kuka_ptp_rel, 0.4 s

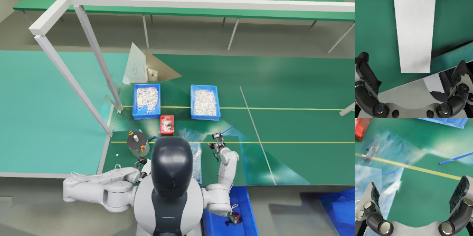R joints -86 -74 112 -116 -57 -26 66, 458 -337 210, 77 24 -58, 28 -96 -2, 121. L joints 55 -15 -9 -133 26 40 -34, 229 232 71, 31 -13 -94, -37 -93 1, 121. Camera -108 -20 1408, 55 -1 -84, 2 -100 2

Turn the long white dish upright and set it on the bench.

L: PTP_REL {A1 0.45, A2 0.02, A3 -0.29, A4 -0.11, A5 0.14, A6 0.03, A7 -0.04}
